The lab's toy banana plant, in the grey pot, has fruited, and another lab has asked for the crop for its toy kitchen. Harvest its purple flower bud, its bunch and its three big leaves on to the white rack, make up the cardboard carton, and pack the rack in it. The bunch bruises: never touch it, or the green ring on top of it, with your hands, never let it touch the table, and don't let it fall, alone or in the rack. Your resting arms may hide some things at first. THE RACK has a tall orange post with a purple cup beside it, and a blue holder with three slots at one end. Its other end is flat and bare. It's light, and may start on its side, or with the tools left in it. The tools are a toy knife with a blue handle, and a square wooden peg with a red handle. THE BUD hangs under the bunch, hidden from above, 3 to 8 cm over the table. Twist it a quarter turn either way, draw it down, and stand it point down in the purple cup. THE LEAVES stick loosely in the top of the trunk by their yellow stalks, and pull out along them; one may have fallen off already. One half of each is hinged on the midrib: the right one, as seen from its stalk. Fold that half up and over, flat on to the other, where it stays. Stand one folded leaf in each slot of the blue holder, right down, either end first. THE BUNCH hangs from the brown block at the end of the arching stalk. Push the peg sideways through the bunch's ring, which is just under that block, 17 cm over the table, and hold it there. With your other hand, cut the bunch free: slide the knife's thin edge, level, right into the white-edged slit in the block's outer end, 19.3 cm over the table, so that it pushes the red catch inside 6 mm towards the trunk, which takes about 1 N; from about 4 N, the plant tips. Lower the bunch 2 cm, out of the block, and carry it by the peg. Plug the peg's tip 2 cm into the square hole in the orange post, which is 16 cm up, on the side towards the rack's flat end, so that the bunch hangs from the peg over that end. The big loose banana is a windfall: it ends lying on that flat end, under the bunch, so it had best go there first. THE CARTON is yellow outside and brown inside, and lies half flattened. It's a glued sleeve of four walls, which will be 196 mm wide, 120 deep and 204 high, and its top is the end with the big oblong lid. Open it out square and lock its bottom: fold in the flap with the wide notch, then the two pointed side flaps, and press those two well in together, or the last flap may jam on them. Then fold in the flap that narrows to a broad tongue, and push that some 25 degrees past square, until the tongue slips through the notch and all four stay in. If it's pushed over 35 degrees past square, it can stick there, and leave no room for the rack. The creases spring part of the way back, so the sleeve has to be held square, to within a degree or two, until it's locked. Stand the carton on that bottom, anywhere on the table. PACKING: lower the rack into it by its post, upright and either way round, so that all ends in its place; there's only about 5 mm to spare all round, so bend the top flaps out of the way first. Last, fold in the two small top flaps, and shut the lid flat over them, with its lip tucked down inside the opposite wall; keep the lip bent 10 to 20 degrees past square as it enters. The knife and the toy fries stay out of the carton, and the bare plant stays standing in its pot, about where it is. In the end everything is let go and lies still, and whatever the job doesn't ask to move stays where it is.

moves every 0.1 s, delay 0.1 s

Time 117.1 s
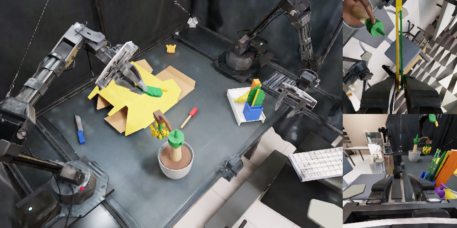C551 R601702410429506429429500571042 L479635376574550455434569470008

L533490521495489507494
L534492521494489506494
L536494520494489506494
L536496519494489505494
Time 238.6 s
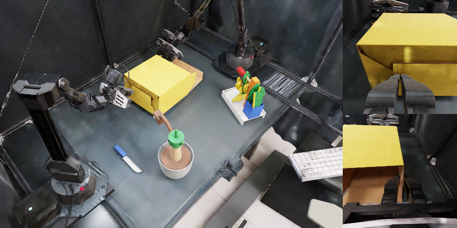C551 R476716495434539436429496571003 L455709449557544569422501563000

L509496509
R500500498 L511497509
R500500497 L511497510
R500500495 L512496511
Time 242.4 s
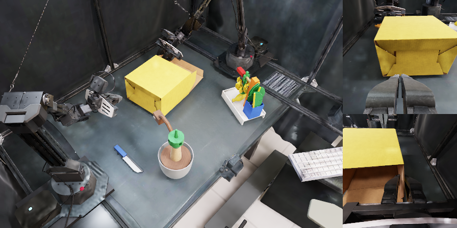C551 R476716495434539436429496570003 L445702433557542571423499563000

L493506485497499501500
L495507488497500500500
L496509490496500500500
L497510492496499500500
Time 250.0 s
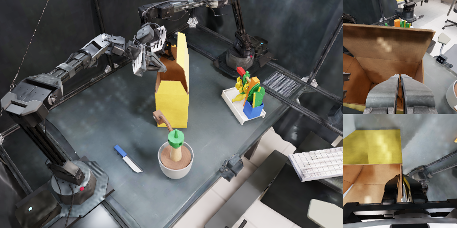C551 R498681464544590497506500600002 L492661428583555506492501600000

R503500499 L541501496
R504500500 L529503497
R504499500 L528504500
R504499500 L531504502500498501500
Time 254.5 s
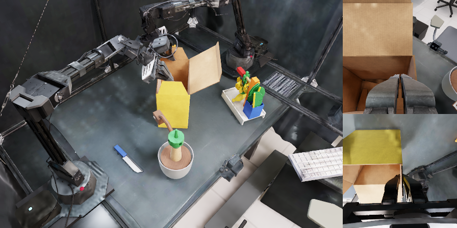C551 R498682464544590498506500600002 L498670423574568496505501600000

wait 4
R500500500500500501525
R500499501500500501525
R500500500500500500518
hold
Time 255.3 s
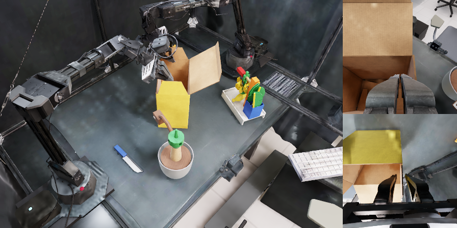C551 R498681464543590497506500600024 L498670423574568496504501600000

hold
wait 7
R496490499498499502500 L500501499
R493480499497498504500 L500500498500499499500
R490474498496497506500 L500501496
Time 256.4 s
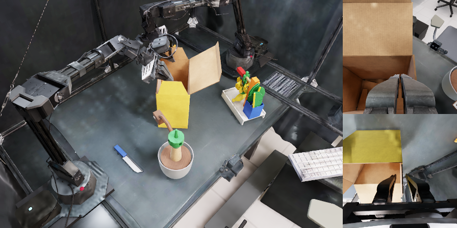C551 R498680464542591497506501600026 L497670423574568496504501600000

R489471499495497506500 L500500496500499498500
R492480499496498504500 L500499498
R495491507498499502500 L501500492
R497498514 L502500486
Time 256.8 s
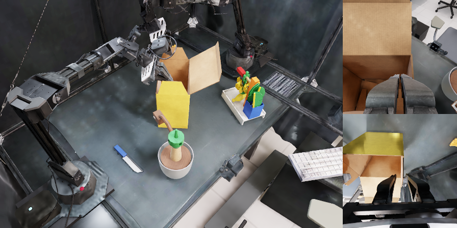C551 R496672464537593495503505600026 L497671422574567497503501600000

R498499518 L502500483
R500499518 L504500482
R501498515 L504500483
R500498510 L505499487
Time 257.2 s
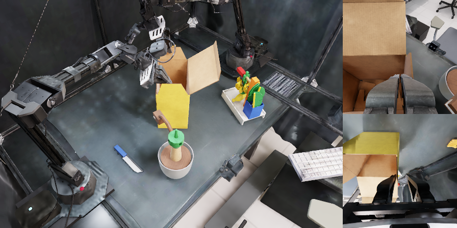C551 R495672468538592494502505600026 L496671418575566499502500600000

R500498510 L504500489
R500498511 L505501488
R500498513 L504501487
R500498513 L504500487
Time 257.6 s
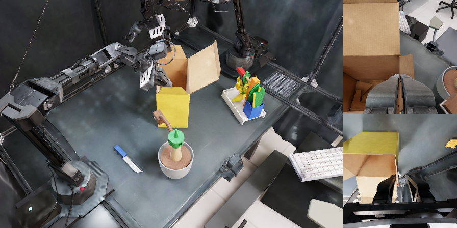C551 R495672470538592494502506600026 L497670415575566499502500600000

R500499512 L504501488
R500498508 L504502492
R500498506 L504502493
R500498504 L504502495
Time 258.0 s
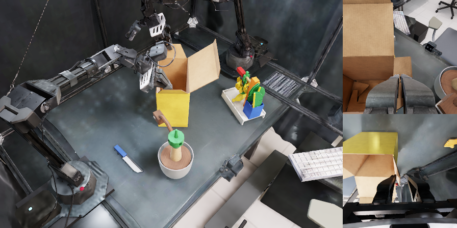C551 R495672472538593494502506600026 L497670413575566499502499600000

R500498505 L504503495
R500498505 L504502494
R500498504 L504502494
R500499504 L504502495
R500500502 L502501498
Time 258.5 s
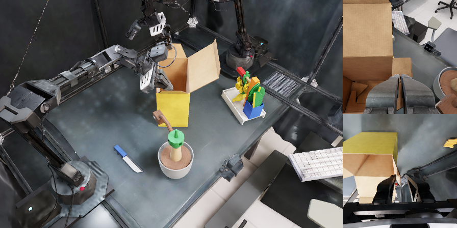C551 R495672473537593494502506600026 L497670413575566498503500600000

hold
hold
hold
R499494500500500506500 L500488506
R499487500500500513500 L501473512
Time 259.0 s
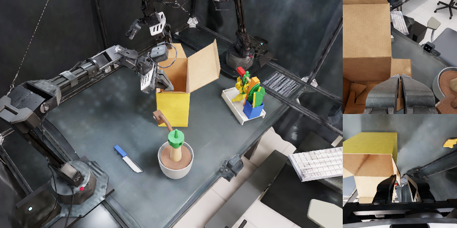C551 R495671473536593494502505600026 L498670412575566497503501600000

R499486499500500515500 L500468515
R502484496499498516500 L499479513
R505482492499495518500 L497490510
R514477486496489515500 L496495509
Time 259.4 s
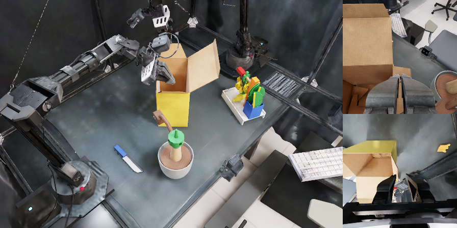C551 R495666475519598494502506600026 L499663413575566495505502600000

R522475481493484512500 L496497509
R527475479491481510519 L496497509
R530476479490480509519 L496497509
R520486484493486505512 L497498508
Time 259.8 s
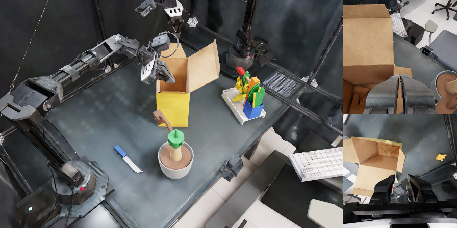C551 R502656471504599487483513598038 L498662414575566496504501600000

R521489484493486504500 L499498504
R525488482492484505500
R521490483494487504500
R523490483494486505500
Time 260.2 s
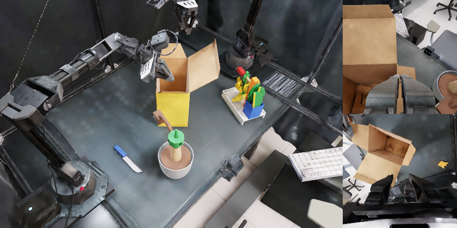C551 R510650468499598479466519592045 L498662415575566497503501600000

R527490482493483506500
R521493484494487504500
R524495484493486504500
R529495483492483504500
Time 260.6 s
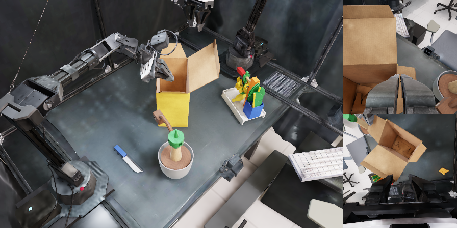C551 R518645464495596471450522584045 L498662415575566497503501600000

R523496485494487503500
R525498483494486503500
R529499483493483504500
R537499481491479505500
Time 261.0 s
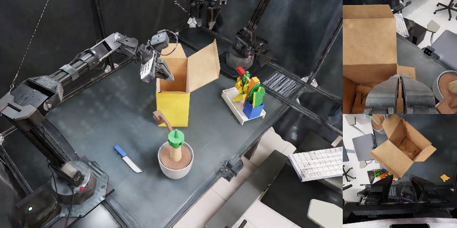C551 R527642462493593463436525573045 L498662415575566497503501600000

R540501480491479505500
R539505480491479504500
R539506480490478505500
R538511481490478504500
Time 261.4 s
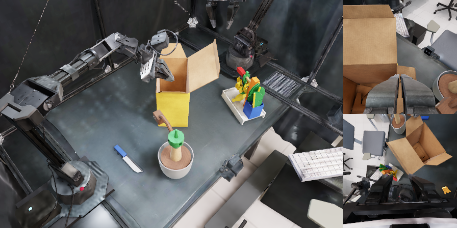C551 R541641458495587451418524551045 L498662415575566497503501600000

R537514481490479503500
R536519480491479502500
R535521480491478502500
R534527480491478502500
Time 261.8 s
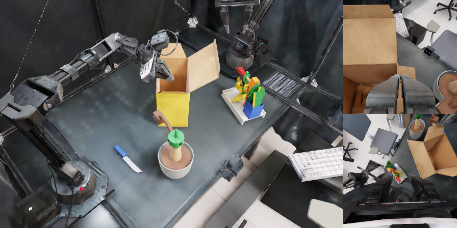C551 R555644454502580440406521526045 L498662415575566497503501600000

R532530480491479502500
R520522484495486499500
R518525485496487499500
R519532484495485501500
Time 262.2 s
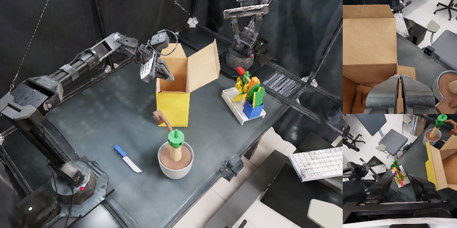C551 R564651450511574433401517503045 L498662415575566497503501600000

R518528485495487500500
R517531485496487500500
R515536486496487501500
R515538486497487501500
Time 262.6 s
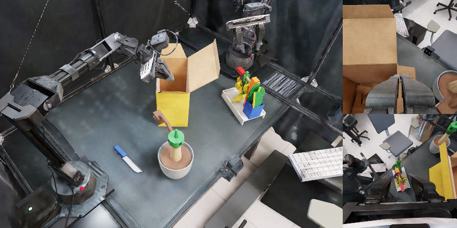C551 R570660447517569430401510486045 L498662415575566497503501600000

R512534488498489501500
R510530490499491500500
R508526492500493499500
R507523493500495499500
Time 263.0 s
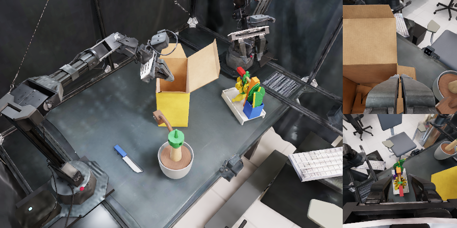C551 R573670445521567429404502473045 L498662415575566497503501600000

R506520493501496498500
R506517494501496498500
R506516494502497497500
R505515494502497497500
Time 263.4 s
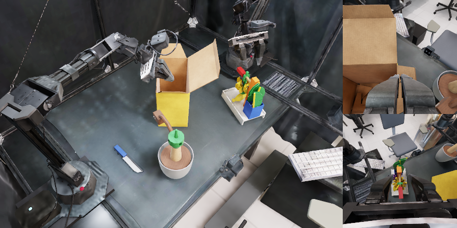C551 R574674445522566428405498469045 L498662415575566497503501600000

R505515494502497497500
R505515494502496497500
R505512495502497497500
R505510496502498496500
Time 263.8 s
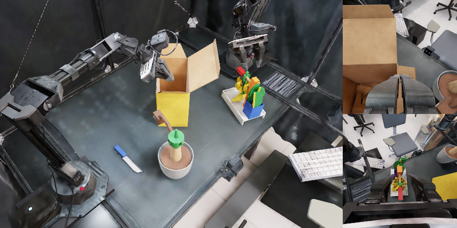C551 R574677444523566429406496467045 L498662415575566497503501600000

R504508496503499496500
R504507496503499496500
R504507496503499496500
R504507496503500495500
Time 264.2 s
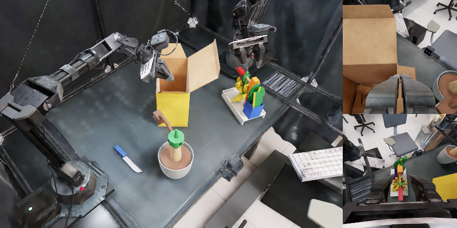C551 R575678444524567429406497465045 L498662415575566497503501600000

R503505497502500496500
R501502497
R501501499
hold
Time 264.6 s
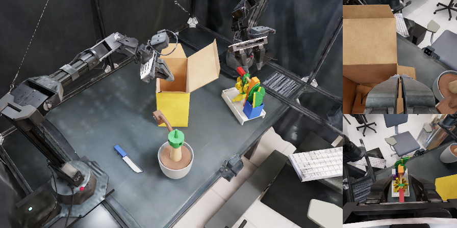C551 R575679443526567430406500465045 L498662415575566497503501600000

hold
hold
R502505493
R504510487
R505513486
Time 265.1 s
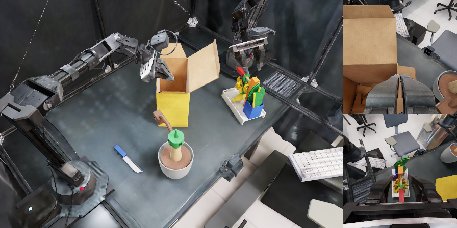C551 R576680442526567430406500466045 L498662415575566497503501600000

R504512489
R503510492
R503509494
R502507494
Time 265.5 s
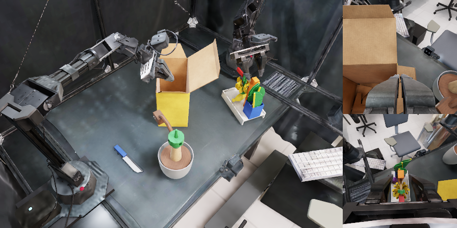C551 R577684438526567430406500466045 L498662415575566497503501600000

R503507495
R502507495
R502507495
R501505497
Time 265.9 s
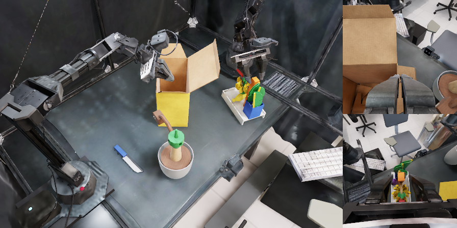C551 R578686436526567430406501466045 L498662415575566497503501600000

R501503500
R501502501
R500501502
hold
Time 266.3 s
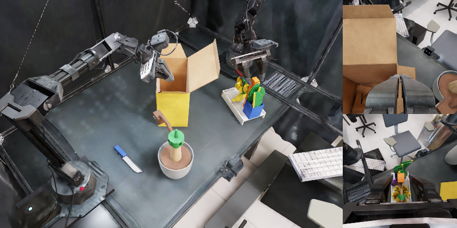C551 R578687435526567430406501466045 L498662415575566497503501600000

R500501501500499501460
R500501501500499501460
R500501501500500500469
R500501501500500500482
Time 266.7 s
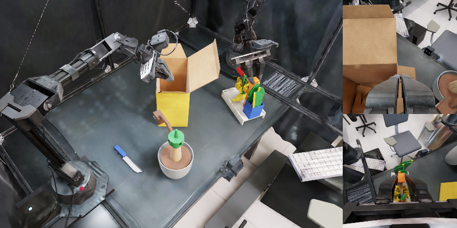C551 R578687435526567430406501466020 L498662415575566497503501600000

R500500501500500500482
R500501501500500500482
hold
hold
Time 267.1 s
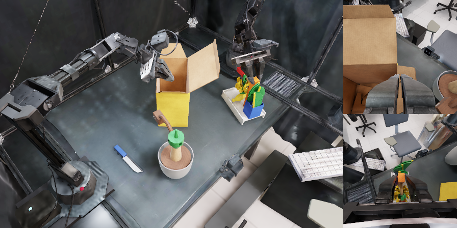C551 R578687435526567430406501466020 L498662415575566497503501600000

hold
hold
R500493500
R500484500
R499474500
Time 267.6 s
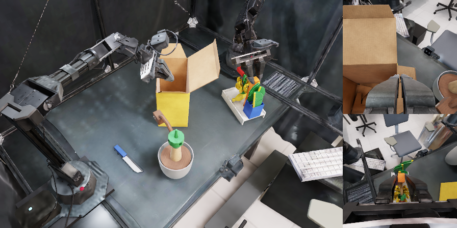C551 R579687436526567431406501465020 L498662415575566497503501600000

R498463497
R497456495497501501490
R497453495497501501490
R498452496497501501490
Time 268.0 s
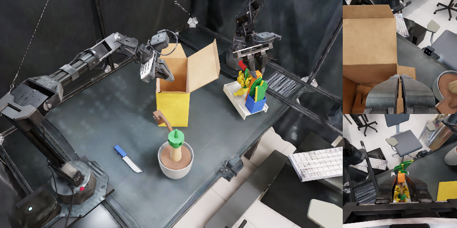C551 R579678436527569433406503465020 L498662415575566497503501600000

R498451497497500502490
R498464496497500502490
R498477497497500501490
R498486497497501501490
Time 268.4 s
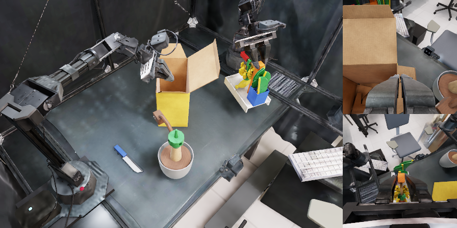C551 R579668436527569433406502465020 L498662415575566497503501600000

R499487496496501500490
R499488496496501501490
R499487496496501501490
R498489496497501500490
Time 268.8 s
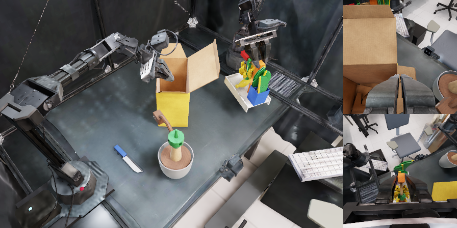C551 R579667436527568432406502465020 L498662415575566497503501600000

R499494498
R500498499
hold
hold
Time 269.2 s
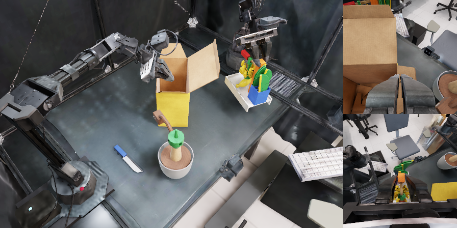C551 R578665435527567431406501465020 L498662415575566497503501600000

R497489499500502500490 L486500494
R494479498 L472498488500498500500
R492473498500503500490 L461497484
R493481499 L470500487
R492481499501503501490 L471502485499499501500
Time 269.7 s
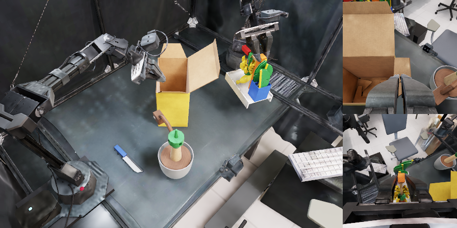C551 R577657435525566429405501467020 L489660413575566499501500600000

R492479499502503500490 L468502482499499502500
R491474498501503500490 L462501480499498501500
R493482499 L470502486
R491478498501503500490 L484503491
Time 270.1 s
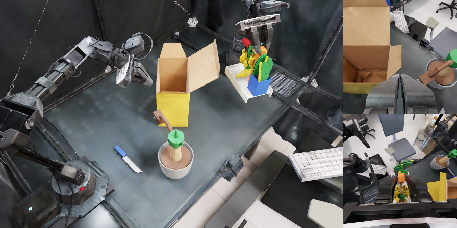C551 R575649434523566429404501471020 L479659408575567501499499600000

R489471498502504500490 L496505495
R490474498502503500490 L499506496
R489472498501504501490 L500506496
R488469498501504500490 L500505497
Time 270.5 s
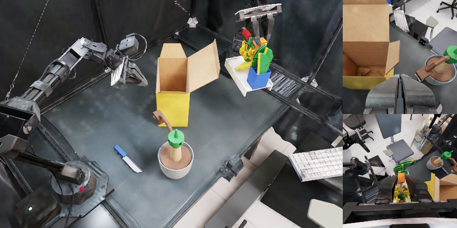C551 R572639433520567428403501474020 L476659407575567502498499600000

R490474498501504500490 L500504498
R488473499501505500490 L500504498
R488469498501505500490 L500503498
R490474499501504500490
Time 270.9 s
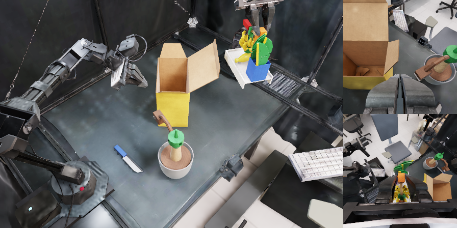C551 R568628433517567427402501479020 L476660407575567501498500600000

R488473498501505501490
R487469498501507501490
R489473498501506500490
R487472499501507500490
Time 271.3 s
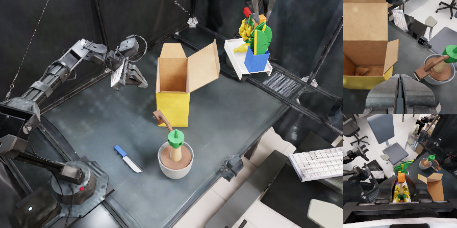C551 R565617432512566426401501485020 L476660406575567501499500600000

R486469499501509500490
R487475500501508501490
R484476501501507501490
R480475502501508501490
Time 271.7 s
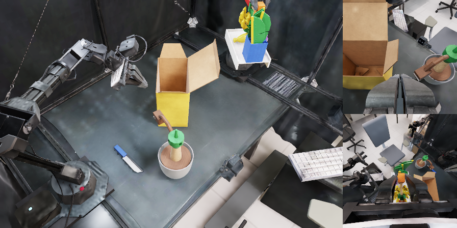C551 R561607432506567426400501494020 L476660406574567501499500600000

R470483505502507500490
R464491508501505500490
R460500510501503500490
R459503511
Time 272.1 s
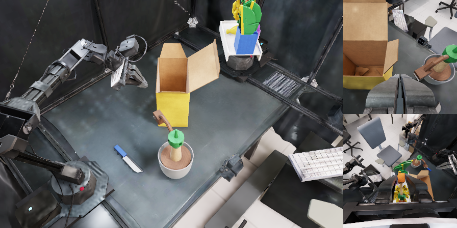C551 R552600433501567426400502501020 L476660406574567501499500600000

R460505511
R461505511
R462504511
R462504512
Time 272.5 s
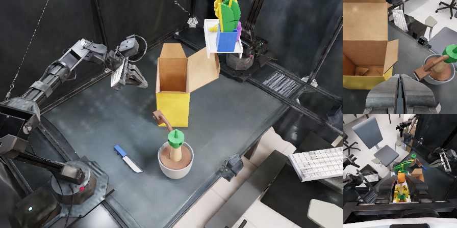C551 R538601437500567426400501502020 L476660406574567501499500600000

R463505511
R462505511
R465509506
R468512503
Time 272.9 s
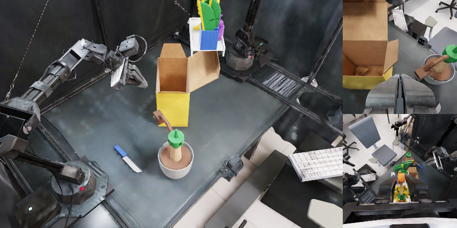C551 R524602441500567426400502502020 L476660406574567501499500600000

R472518496
R475521493
R476524490
R476527490
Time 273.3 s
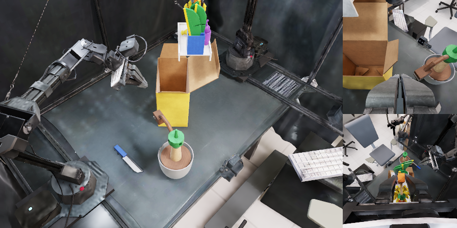C551 R514607440500566425400501501020 L476660406574567501499500600000

R475528489
R475528489
R478526490
R482523491
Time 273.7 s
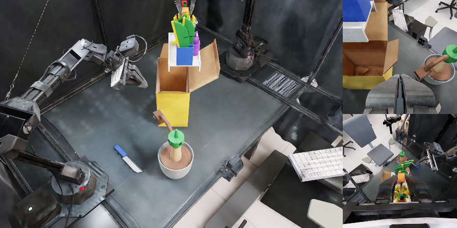C551 R505615436500566425400501502020 L476660406574567501499500600000

R486520493
R493512495
R495510497
R496510497
